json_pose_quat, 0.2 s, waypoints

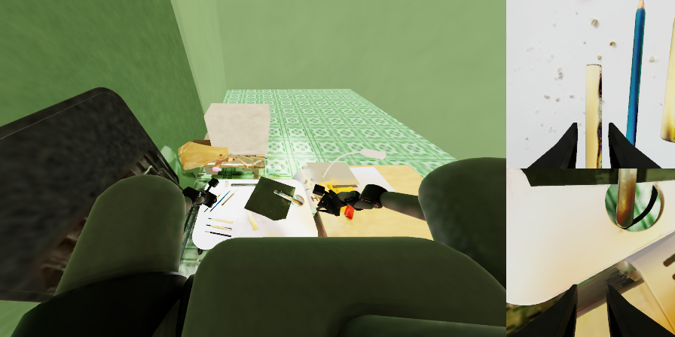R 400 -264 102, 20 38 -90, 88 -47 0, 23. L 498 281 14, 40 -23 -88, -50 -87 0, 24. Base. Camera 64 58 726, 69 0 -72, 0 -100 0
{"right": {"position": [0.400, -0.264, 0.102], "rotation": [0.112, -0.836, -0.503, -0.188], "gripper": 0.023}, "left": {"position": [0.498, 0.281, 0.014], "rotation": [0.063, 0.938, -0.250, 0.232], "gripper": 0.024}, "base": [0.000, 0.000, 0.000]}

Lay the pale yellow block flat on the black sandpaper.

{"right": {"position": [0.400, -0.263, 0.102], "rotation": [0.112, -0.836, -0.503, -0.187], "gripper": 0.024}, "left": {"position": [0.500, 0.280, 0.015], "rotation": [0.063, 0.938, -0.251, 0.233]}}
